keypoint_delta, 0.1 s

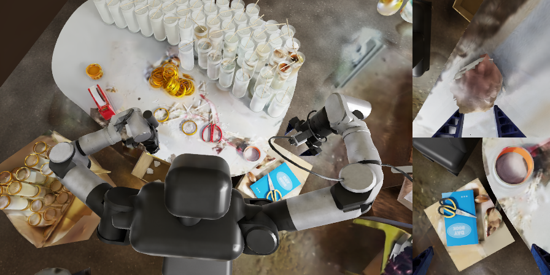R 372 933 299, -32 93 -18, -48 1 88, 102. L -227 1091 342, 4 100 0, -15 0 99, 32. Camera 1110, 1 94 33, 100 -1 0

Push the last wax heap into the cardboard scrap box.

R500500500502500496498500504 L479500497494500497502500507
